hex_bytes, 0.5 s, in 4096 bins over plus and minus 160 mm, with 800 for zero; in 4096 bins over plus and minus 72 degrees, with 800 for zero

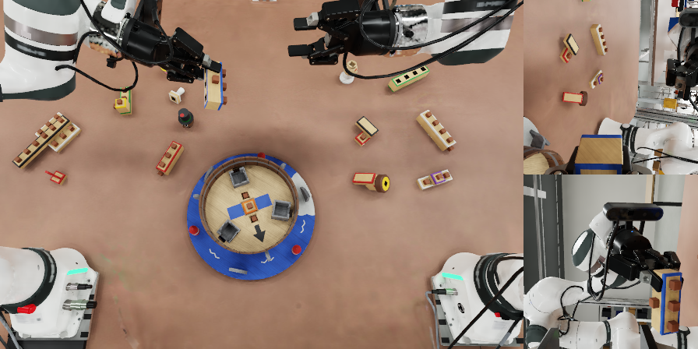R 57 442 411, -99 -5 -12, -5 100 5, 67. L -103 529 405, 92 36 -19, 36 -93 -2, 32. Camera 849, 0 95 32, 100 0 0

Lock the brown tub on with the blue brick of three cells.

8007FB7F18008008003F1972B17A556E682083DFEB
